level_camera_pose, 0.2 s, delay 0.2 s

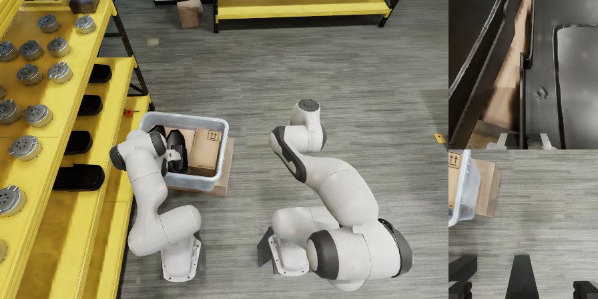R 279 946 534, 2 100 -1, 100 -2 3, 78. L -377 1435 717, 0 96 28, 99 -4 15, 5. Camera 1261, -1 87 49, 100 1 0
R570736384502600499600498503078 L406859429500596528599496515005

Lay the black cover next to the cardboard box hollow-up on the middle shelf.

L406842431500596528599496515000
